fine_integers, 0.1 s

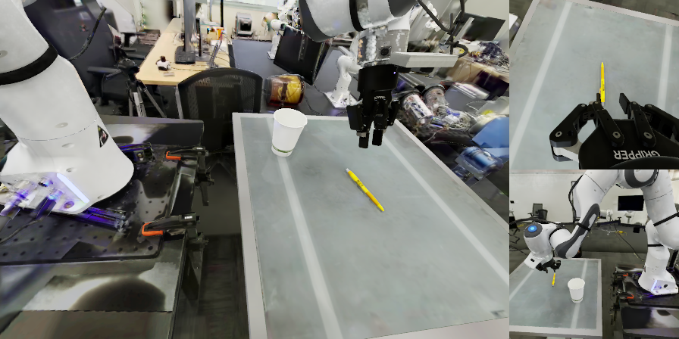R 615 28 116, 12 -49 -87, -97 -26 1, 41. Camera 272 -320 390, 15 68 -72, 99 -10 11
61474,2814,11635,21889,-16777,5829,4129

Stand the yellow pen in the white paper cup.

61963,1787,6032,21837,-16867,5882,4188
